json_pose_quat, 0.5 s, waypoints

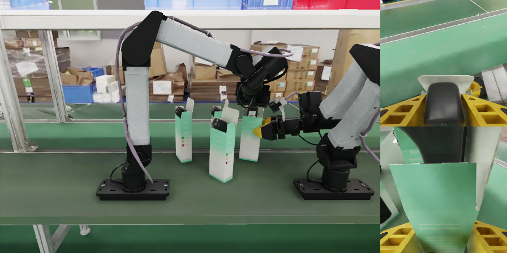R 206 -114 119, 34 91 -23, 94 -35 -1, 39. L 203 -89 218, 81 -28 -52, -33 -94 -1, 34. Camera -581 126 420, 94 0 -35, 0 -100 0
{"right": {"position": [0.206, -0.114, 0.119], "rotation": [0.357, -0.645, -0.444, -0.508], "gripper": 0.039}, "left": {"position": [0.203, -0.089, 0.218], "rotation": [0.078, 0.860, -0.146, 0.483], "gripper": 0.034}}

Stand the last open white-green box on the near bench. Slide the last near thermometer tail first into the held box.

{"right": {"rotation": [0.358, -0.645, -0.445, -0.508], "gripper": 0.038}, "left": {"position": [0.204, -0.088, 0.202], "rotation": [0.072, 0.861, -0.140, 0.484], "gripper": 0.000}}
